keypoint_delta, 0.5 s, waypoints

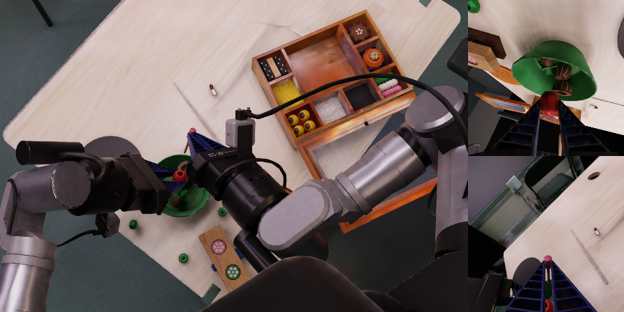R -70 959 302, -54 41 74, 80 51 31, 10. L -104 1028 241, 57 79 20, -60 24 76, 26. Camera 1105, 0 96 27, 100 0 0

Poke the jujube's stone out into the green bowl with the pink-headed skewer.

R496520483486498485469480488 L506509513508500480478513520
